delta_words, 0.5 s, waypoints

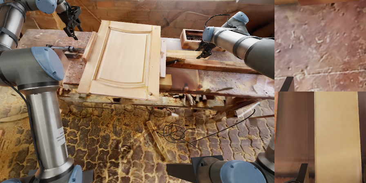R 457 733 683, -38 93 0, 2 0 100, 58. L -359 662 756, 23 97 -5, -19 0 -98, 79. Camera 761, 4 89 46, 100 -4 0

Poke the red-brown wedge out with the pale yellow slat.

R right 68 down 3 near 1 tipaway 0 close 1 L tipaway 0 close 1
